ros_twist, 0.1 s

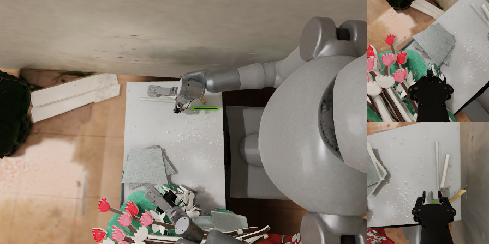R 386 -171 79, 22 1 -98, -11 -99 -4, 41. L 423 214 132, 44 -31 -85, -63 -78 -4, 0. Camera 343 85 1283, 1 -15 -99, -100 -5 0

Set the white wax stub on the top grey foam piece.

right_twist: {linear: {x: -0.096, y: -0.126, z: -0.043}, angular: {x: -0.03, y: 0.28, z: -1.26}}
right_gripper: {position: 0.042}
left_twist: {linear: {x: -0.046, y: 0.025, z: 0.062}, angular: {x: -0.14, y: -0.11, z: -0.29}}
left_gripper: {position: 0.000}
